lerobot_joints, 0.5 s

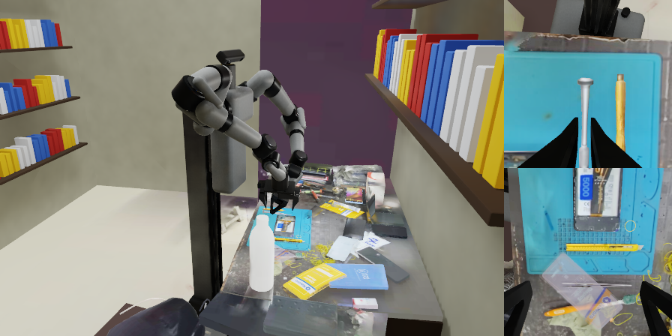R joints -72 79 -97 -126 5 17 -46, 306 -185 149, -7 25 -96, 98 22 -1, 90. L joints -33 44 -80 -113 -39 -14 -72, 215 19 17, -40 -9 -91, -21 98 0, 10. Torso joints 656. Base. Camera 653 -1325 725, -35 87 -34, 93 37 0
{"right_j1.pos": -71.9, "right_j2.pos": 78.6, "right_j3.pos": -96.9, "right_j4.pos": -126.1, "right_j5.pos": 5.0, "right_j6.pos": 16.6, "right_j7.pos": -46.2, "right_grip.pos": 100, "left_j1.pos": -33.4, "left_j2.pos": 44.0, "left_j3.pos": -79.9, "left_j4.pos": -113.2, "left_j5.pos": -38.6, "left_j6.pos": -14.3, "left_j7.pos": -72.2, "left_grip.pos": 12, "t1.pos": 655.6, "forward.pos": 0.0, "left.pos": 0.0, "turn_left.pos": 0.0}

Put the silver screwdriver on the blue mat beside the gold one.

{"right_j1.pos": -71.9, "right_j2.pos": 78.6, "right_j3.pos": -96.9, "right_j4.pos": -126.1, "right_j5.pos": 5.0, "right_j6.pos": 16.6, "right_j7.pos": -46.2, "right_grip.pos": 100, "left_j1.pos": -33.9, "left_j2.pos": 44.5, "left_j3.pos": -80.0, "left_j4.pos": -115.2, "left_j5.pos": -38.0, "left_j6.pos": -14.4, "left_j7.pos": -72.0, "left_grip.pos": 22, "t1.pos": 655.6, "forward.pos": 0.0, "left.pos": 0.0, "turn_left.pos": 0.0}
